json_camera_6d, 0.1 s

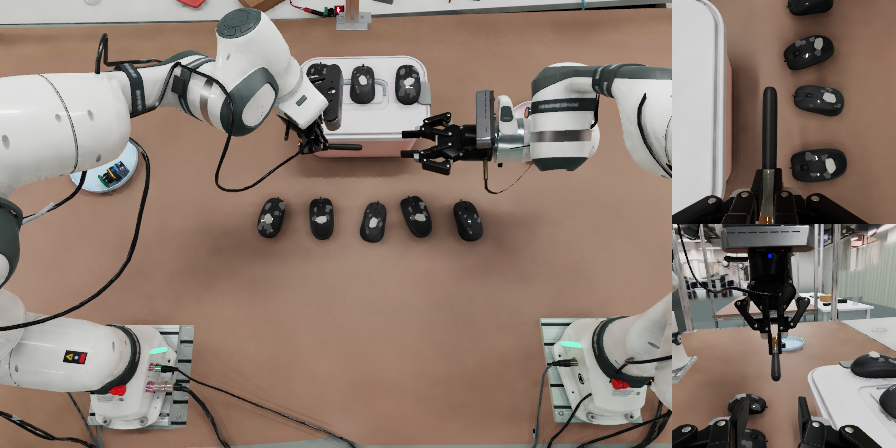R 149 -169 907, -97 -2 23, 11 -92 37, 45. L -30 -174 926, 32 33 89, -4 94 -33, 12. Camera 1053, -3 -32 -95
{"right": {"position": [0.149, -0.169, 0.907], "rotation": [-0.209, -0.382, -0.900, 0.108, -0.924, 0.367], "gripper": 0.045}, "left": {"position": [-0.030, -0.174, 0.926], "rotation": [0.947, -0.065, -0.315, -0.044, 0.943, -0.329], "gripper": 0.012}}

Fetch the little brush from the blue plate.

{"right": {"position": [0.130, -0.172, 0.912], "rotation": [-0.175, -0.350, -0.920, 0.080, -0.937, 0.341], "gripper": 0.046}, "left": {"position": [-0.014, -0.176, 0.925], "rotation": [0.958, -0.054, -0.283, -0.042, 0.946, -0.322], "gripper": 0.000}}
